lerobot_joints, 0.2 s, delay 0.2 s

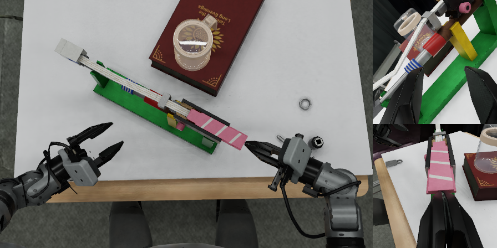R joints 13 -35 -8 -14 25 9 61, 224 -136 169, 48 84 -27, 86 -51 -6, 0. L joints -45 69 -102 23 -15 -60 24, 259 127 140, 54 -81 -21, -74 -35 -57, 41. Camera 125 -11 952, 18 -1 -98, -4 -100 0
{"right_j1.pos": 13.3, "right_j2.pos": -34.6, "right_j3.pos": -7.6, "right_j4.pos": -13.6, "right_j5.pos": 25.3, "right_j6.pos": 8.9, "right_j7.pos": 61.1, "right_grip.pos": 0, "left_j1.pos": -44.9, "left_j2.pos": 69.4, "left_j3.pos": -102.0, "left_j4.pos": 22.6, "left_j5.pos": -15.2, "left_j6.pos": -59.9, "left_j7.pos": 24.2, "left_grip.pos": 51}

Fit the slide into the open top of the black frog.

{"right_j1.pos": 11.5, "right_j2.pos": -33.6, "right_j3.pos": -5.3, "right_j4.pos": -15.4, "right_j5.pos": 24.1, "right_j6.pos": 11.2, "right_j7.pos": 58.4, "right_grip.pos": 0, "left_j1.pos": -44.9, "left_j2.pos": 69.4, "left_j3.pos": -102.0, "left_j4.pos": 22.6, "left_j5.pos": -15.2, "left_j6.pos": -59.9, "left_j7.pos": 24.2, "left_grip.pos": 51}
